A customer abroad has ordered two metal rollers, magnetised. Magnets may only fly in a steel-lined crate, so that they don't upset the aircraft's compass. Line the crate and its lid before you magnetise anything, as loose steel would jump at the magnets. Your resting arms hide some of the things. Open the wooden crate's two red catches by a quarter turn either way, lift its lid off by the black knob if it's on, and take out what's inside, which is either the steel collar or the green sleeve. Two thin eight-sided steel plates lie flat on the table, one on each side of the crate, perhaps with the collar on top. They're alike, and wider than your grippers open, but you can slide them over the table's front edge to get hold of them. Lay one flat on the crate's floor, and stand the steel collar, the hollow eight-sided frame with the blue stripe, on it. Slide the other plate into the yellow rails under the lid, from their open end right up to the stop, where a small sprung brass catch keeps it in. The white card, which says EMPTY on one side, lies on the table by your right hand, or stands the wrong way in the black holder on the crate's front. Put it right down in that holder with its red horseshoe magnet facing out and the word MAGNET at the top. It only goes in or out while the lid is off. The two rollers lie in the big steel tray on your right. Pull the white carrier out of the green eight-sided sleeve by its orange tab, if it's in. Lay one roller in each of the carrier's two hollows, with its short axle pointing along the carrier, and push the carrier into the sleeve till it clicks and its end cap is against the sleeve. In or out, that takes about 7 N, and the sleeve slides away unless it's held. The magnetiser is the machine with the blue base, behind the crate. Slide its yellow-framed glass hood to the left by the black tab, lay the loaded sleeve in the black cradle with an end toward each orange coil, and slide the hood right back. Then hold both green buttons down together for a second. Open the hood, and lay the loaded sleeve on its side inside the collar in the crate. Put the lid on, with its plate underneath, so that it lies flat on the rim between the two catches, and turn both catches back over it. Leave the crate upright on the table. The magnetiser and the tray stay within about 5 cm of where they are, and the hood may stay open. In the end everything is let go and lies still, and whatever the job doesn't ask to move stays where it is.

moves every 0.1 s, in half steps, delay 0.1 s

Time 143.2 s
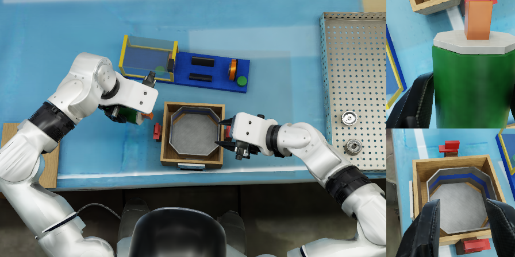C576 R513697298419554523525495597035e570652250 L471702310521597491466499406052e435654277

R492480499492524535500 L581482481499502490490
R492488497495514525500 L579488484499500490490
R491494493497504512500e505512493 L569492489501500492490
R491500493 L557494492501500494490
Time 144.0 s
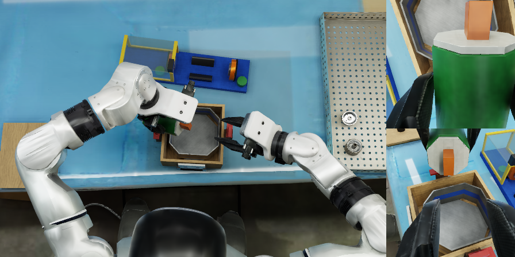C576 R513694298415542531535502594035e572654247 L490702304527595488465498406052e443654281

R498502496 L528490501504502496490
R498502496 L524490501504502496490
L524490501504500496490
L522490502504500496490
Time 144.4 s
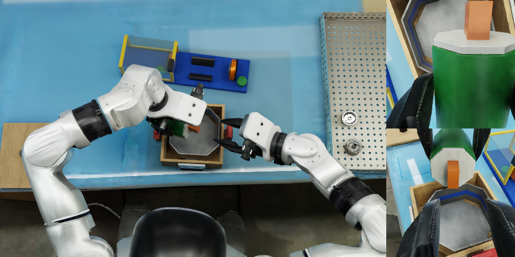C576 R512694298414542531535502594035e572654247 L493702303528595487465498407052e445654282

L522490502504500496490
L518490502506500495490
L513490505
L508490503
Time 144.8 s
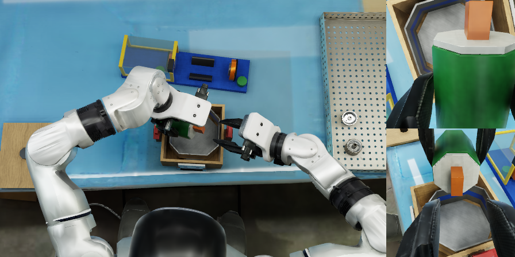C576 R512694298414542531535502594035e572654247 L495703303530595487465498406052e446654283

L506490503
L506490503
L507490505
L505492506
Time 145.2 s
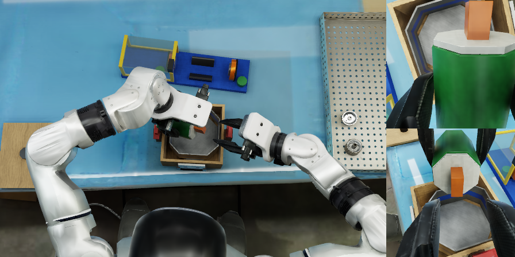C576 R512694298414542531535502594035e572654247 L496702303530595488465499406052e446654283

L502496504
hold
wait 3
R485506506
R473512509
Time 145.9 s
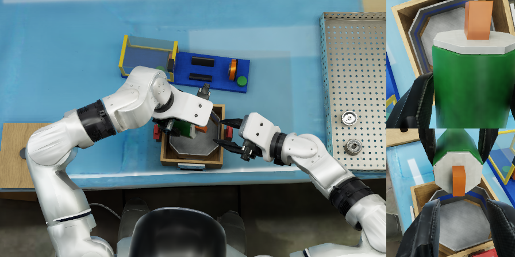C576 R512695298414542530534503594035e572654248 L496701303531594488465500406052e446654283

R469514509
R485508508
R486506505
R486506505
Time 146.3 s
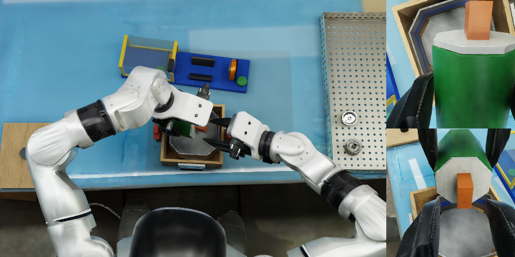C576 R507697299414542530534503594035e571655252 L496701303531594488465500406052e446654283

R485506506
R486506505
R487506507
R487506507
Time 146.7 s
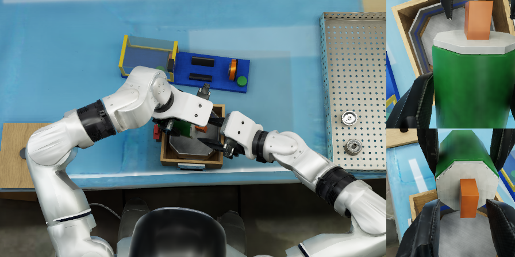C576 R504698299414542529533503594035e570656254 L496701303531594488465500406052e446654283

R491504507
R499502506
R501500506
R500498504
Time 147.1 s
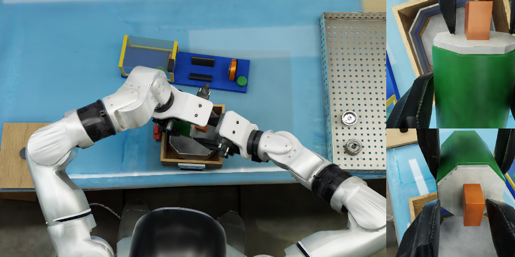C576 R502699300414542529533503594035e569657255 L496701303531594488465500406052e446654283

R502498504
R500498504
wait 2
R500498502502500500465
R500498502502500502465
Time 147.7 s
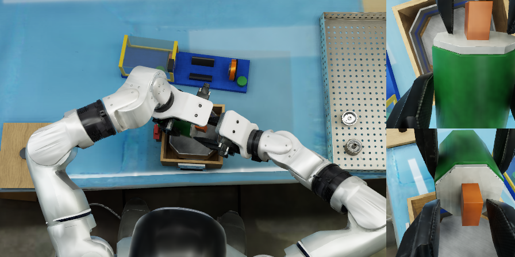C576 R503699300414542530534502594027e569657255 L496701303531594488465500406052e446654283

R500498500500500502480
R498498496500498502489
R498500496500498500489
R500500498500500500489
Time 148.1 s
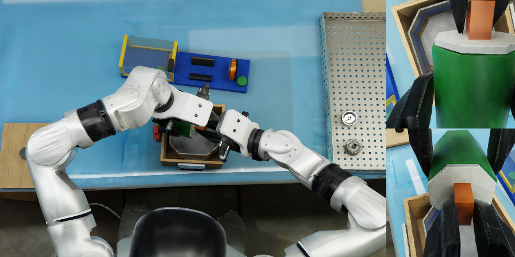C576 R503699301415542531535502594012e569657255 L496701303531594488465500406052e446654283

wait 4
R508498495
R517496492
R525494489
R527494489 L494502503
R537492484 L483506508
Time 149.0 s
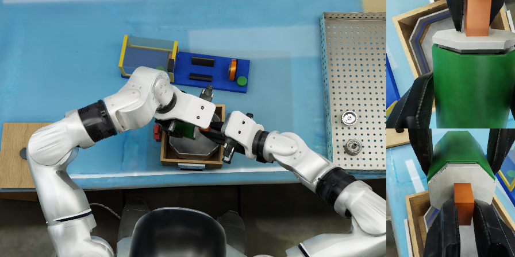C576 R506698300415541531535502594012e570656253 L498701302532594487462501407052e446654283

R543492483 L477508510498496504490
R543494483 L479508508
R537496484 L479510508
R531498487 L479510508
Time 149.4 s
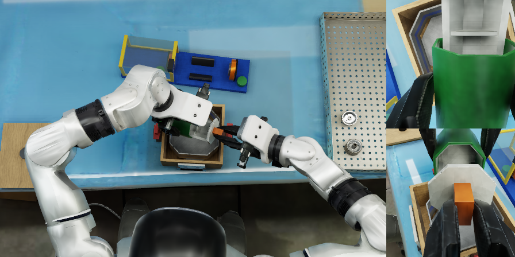C576 R512696297414541532535501594012e572655247 L496701303532594488463500407052e445654282

R519500492 L483508506
R517502492 L485508506
R517502494 L485508506
R519500492 L485508508
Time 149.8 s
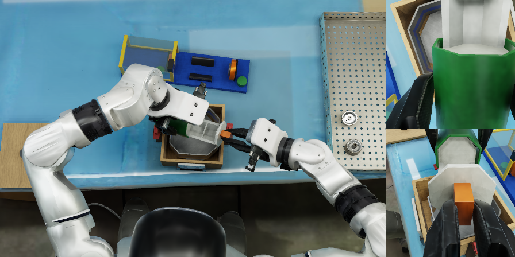C576 R516695296414541532535501594012e573654244 L495701304531594487463500407052e444654282

R519500494 L485508508
R519500494 L483508508
R517502494 L486506505
R518504500 L492506499
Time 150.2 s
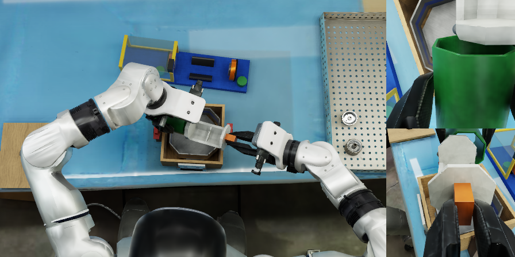C576 R518694294414541529533502594012e573654242 L493702305531594489464501407052e444654282

R512506503 L492506499
R511506505 L494506497
R509506505 L494504497
R509506505 L494504497
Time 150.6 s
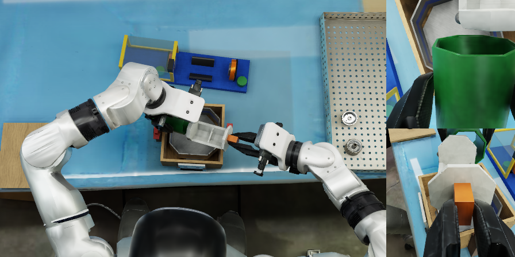C576 R519694293413541529533502594012e574654241 L493702305531594489464501407052e444654282

R509506505 L496504496
R508506503 L498502498
R504504502
hold
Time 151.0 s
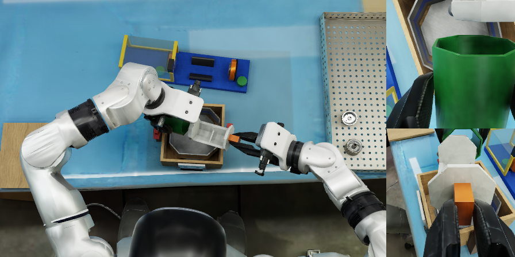C576 R520694294414541530534502594012e574654241 L492702305531594488465500407052e443655282

hold
hold
hold
R519504524502512502490
R539506548505526506490
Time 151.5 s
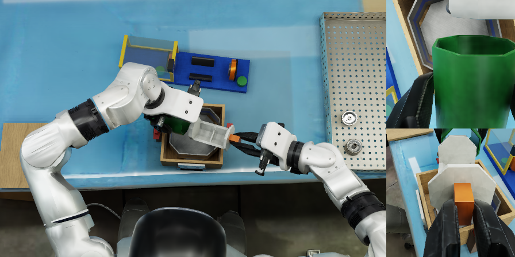C576 R520695294414542531535502594012e574654241 L492702305531594488465500406052e443654282

R535504547505524506490
R535500549507526505490 L480498498502500502490
R540502556507530505490 L459494496
R533502547505524506490 L465496494
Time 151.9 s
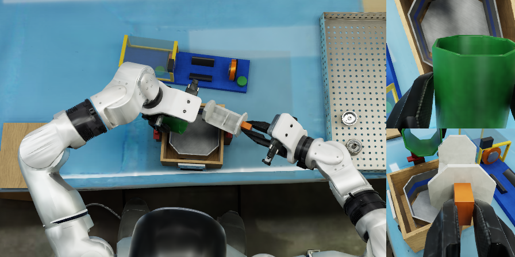C576 R527696302420539545549501587012e574655242 L490702306531595489466500406052e442654281

R537506548507526505490 L465496492500504504490
R546510554507532507490 L455496491
R554526551509540507490 L443494492503502506490
R555534543511542507490 L443494492
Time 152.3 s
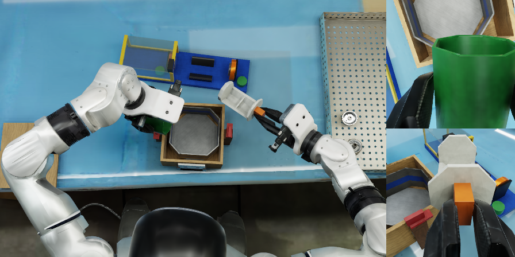C576 R535701311430535562567501574012e573659245 L480700305529595490466501406052e435653277

R549548525511540507490 L447494492500504504490
R546552515511536507490 L449494491500502504490
R533536509511526505490 L465496492
R531536507510526503490 L483500494
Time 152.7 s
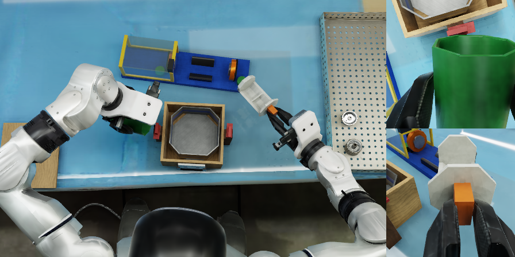C576 R542710314443532576581502559012e573664247 L472699304527596491466501406052e431652273

R534548502510528503490 L498502496
R530548499506526503490 L500504496
R532540501508524503490 L500504496e502488498
R528534501508520503490 Le502486498
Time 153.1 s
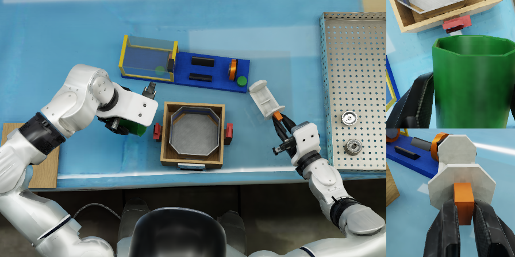C576 R547720313456528585589502546012e573672248 L470699304526596491465501406052e430652272

R526536499506518501490
R524522503508516499490
R515518505506510499490e493532493
R508516503504504500490e493528493
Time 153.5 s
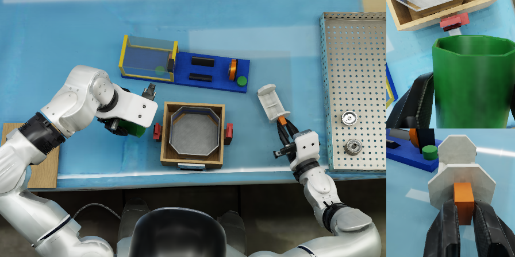C576 R551727312465526590593503536012e571679248 L470699303525596490464500407052e430651272

R503512506
R497510506
R500510502
R502510500
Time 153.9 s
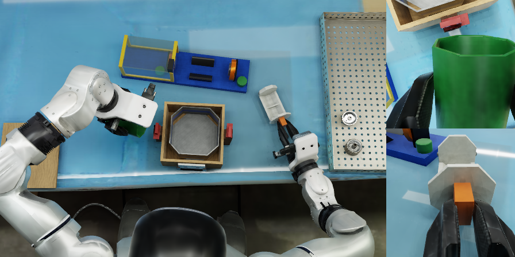C576 R552730313466525590594502535012e570683247 L470699303525596491465500406052e430650272

R502512500
R498510500
Le504490498
Le504490498
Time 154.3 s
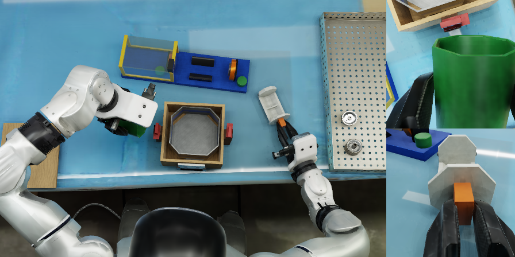C576 R552732313466525591594502535012e569685247 L470699303525596491464501407052e430650272

hold
hold
hold
hold
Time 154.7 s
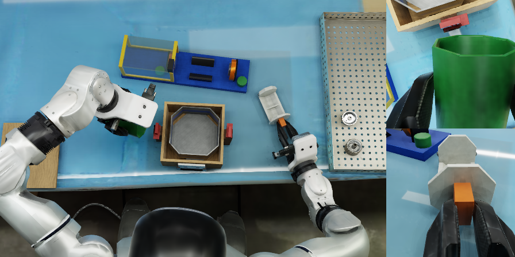C576 R552732313466525591594502535012e569685247 L470699303525596491465500407052e430649272

hold
R500502500500500500515
R500500500500500500515
R500500500500500500511
hold
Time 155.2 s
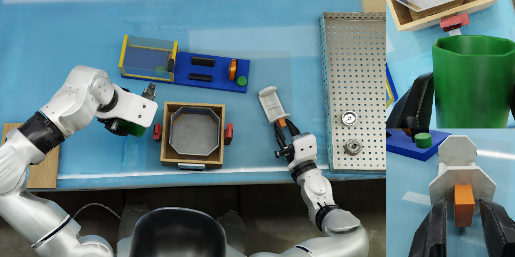C576 R552732313466524591594502535024e569685247 L470699303525596491465500406052e430649272

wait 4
R502498500
R507462491
R514426482498502500500
R530428483488508499509
R535456486476510503509
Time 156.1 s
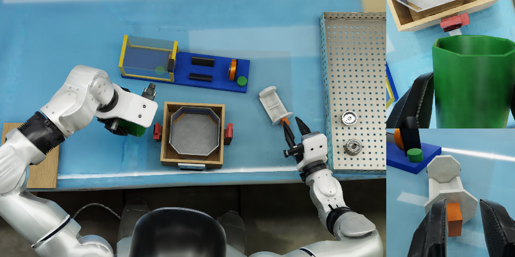C576 R557721312470526592595500531029e573676245 L470699303525596491465500407052e430649272

R527484493478508502505
R540492496476512501510
R554492500472516499509
R552490501478516498505
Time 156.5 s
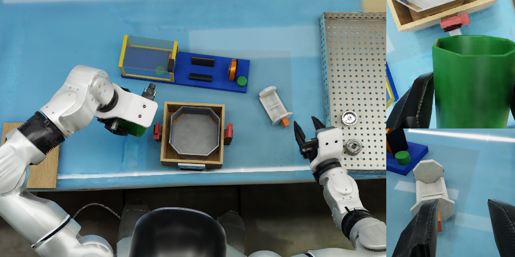C576 R564718311476537590597502525040e575667242 L470699303525596491465500407052e430649272

R552502501474516501506
R563502503472518499505
R557498504480516498500
R559506502480516498500
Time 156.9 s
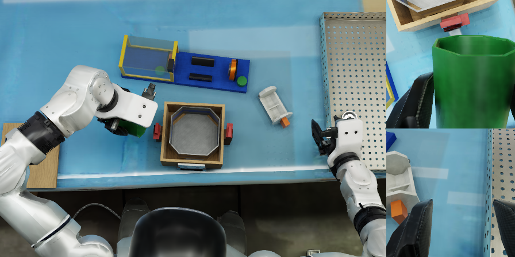C576 R575718311487553584599504513046e575661240 L470699303525596491465500407052e430649272

R557508504480516498500
R561506508479518496500
R535504506488510497500e500510502
R531504505490508499500e500514502
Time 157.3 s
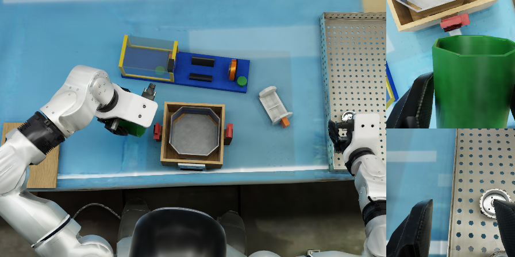C576 R584720310494562578600504505046e575660241 L470699303525596491465500407052e430649272

R527496511494506499500
R528490517496508496500
R525498509494506497500
R521496510496504498500
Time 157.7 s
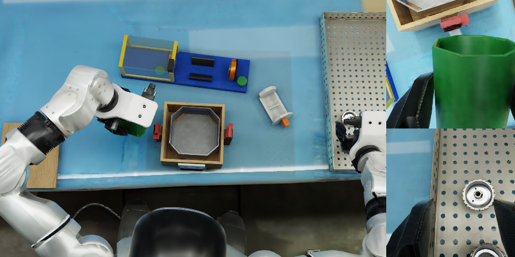C576 R589722310498568574600503499046e575662242 L470699303525596491465500407052e430649272

R521496508496504498500
R519496508496506498500
R519498508496506498500
R517498506
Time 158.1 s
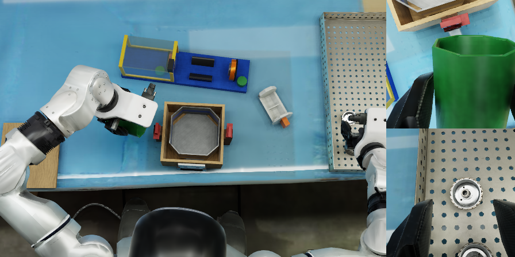C576 R591722311500570571600502497046e574663244 L470699303525596491465500407052e430649272

R511496507
R505494506
R503494506
R501494506
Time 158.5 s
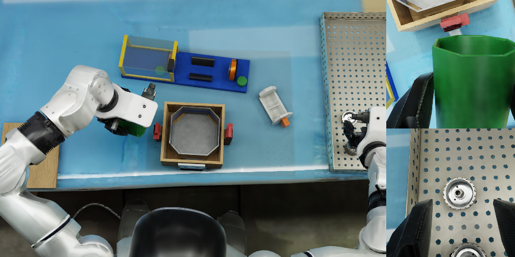C576 R593722311501571571600502496046e574663244 L470699303525596491465500407052e430649272

R501494506
R501494506
R500494504
R500496504
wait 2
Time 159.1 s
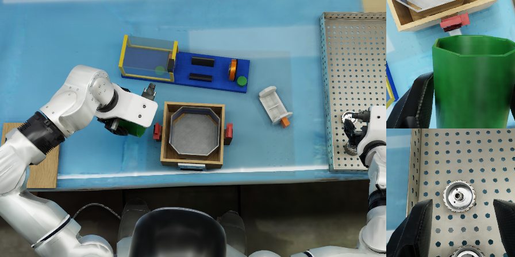C576 R593722312502570571600502496046e574664245 L470699303525596491465500407052e430649272

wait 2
R501516508
R502532516504502500500
R506540519506504499500
R512532517506506497500
R511518513506504499500
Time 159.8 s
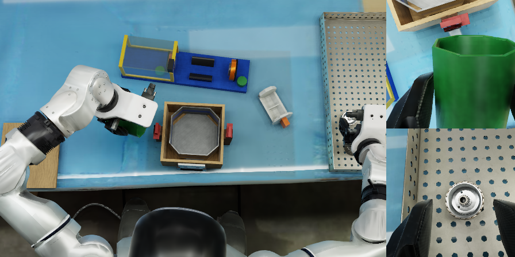C576 R592728315502569572600502496046e573669248 L470699303525596491465500407052e430649272

R511516507
R508518503
R506518503e496530500
R506512501e498524496
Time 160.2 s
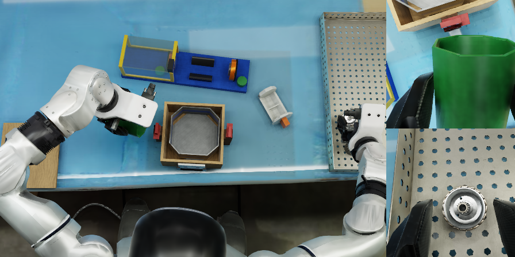C576 R593731316502568573600502495046e571672250 L470699303525596491465500407052e430649272

R506508503
R505506506
R504516500
R506516497
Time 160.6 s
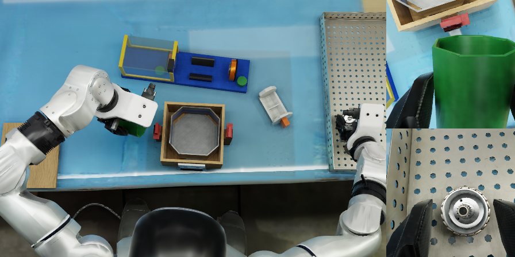C576 R593734317502568573600503494046e570676251 L470699303525596491465500407052e430649272

R504510498
R506504495
R504504496
R504504496
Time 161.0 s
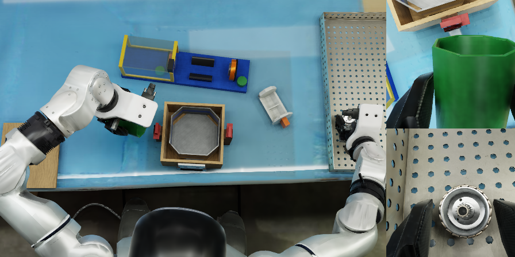C576 R593735317502568574600503494046e570677252 L470699303525596491465500407052e430649272

R504504496
R502504496
R502504496
R502502496
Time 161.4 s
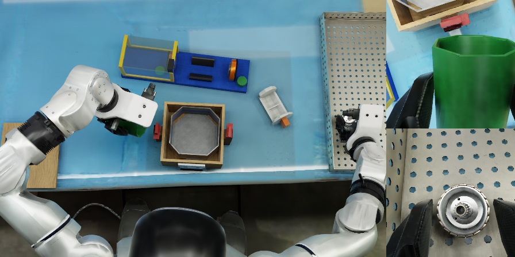C576 R593735317503568574600502494046e570678252 L470699303525596491465500407052e430649272

hold
hold
hold
hold
R500500500500500498460
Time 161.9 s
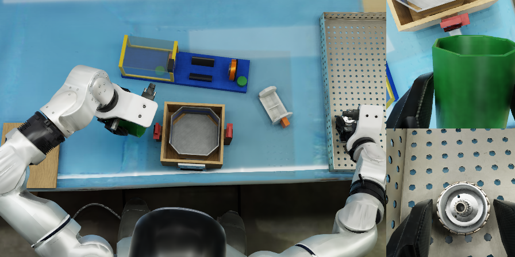C576 R593735317503568573600502494046e570678251 L470699303525596491465500407052e430649272

R500500500500500498460
R500500500500500500462
R500500500500500500462
R502500500500500500462
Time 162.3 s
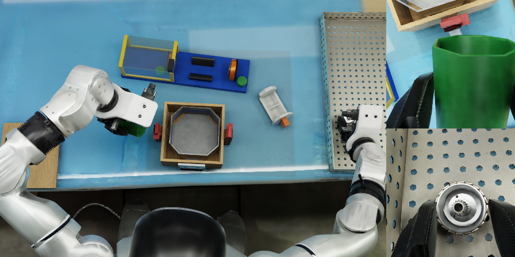C576 R593735317503568573600502495038e570678251 L470699303525596491465500407052e430649272

hold
hold
hold
hold
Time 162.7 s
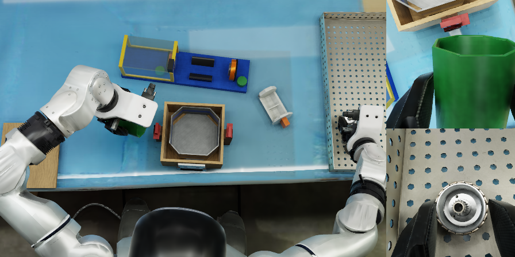C576 R594735317503568573600502494038e571676250 L470699303525596491465500407052e430649272

R497470494
R497442490
R487430489500496498490
R476436499502492498490
R472450503501484490490
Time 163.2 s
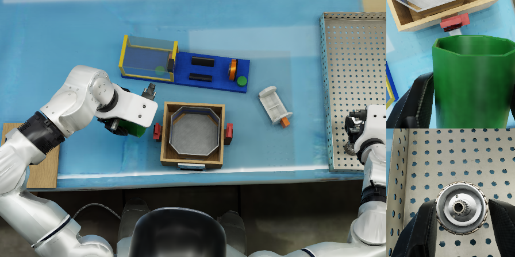C576 R595726314504569573600499495038e573670247 L470699303525596491465500407052e430649272

R473462507500476482490
R473472509499470474490
R475478507499468470490
R473480509501466468490
